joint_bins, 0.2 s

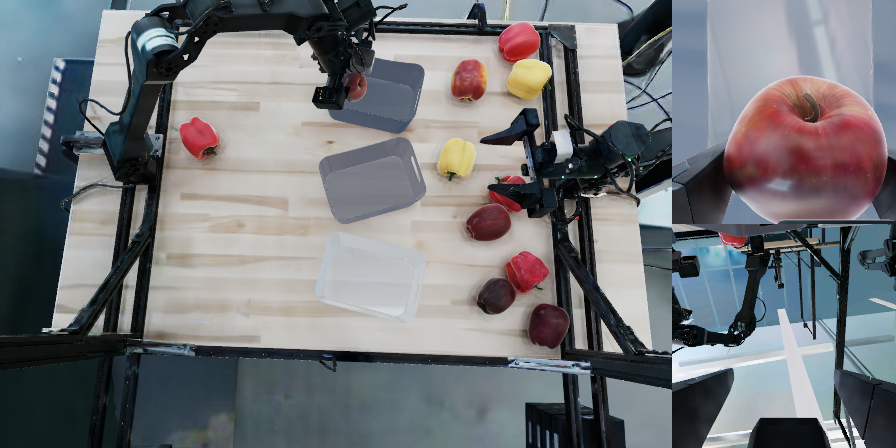R joints 16 1 2 4 12 5, -34 -224 218, -8 99 9, -99 -9 10, 80. L joints 28 127 98 -46 12 40, 193 17 54, -8 -33 -94, -98 22 1, 59. Camera -309 25 959, 21 1 -98, 3 -100 0

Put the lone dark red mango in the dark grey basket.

128 128 128 128 128 128 255 128 128 127 129 129 127 74
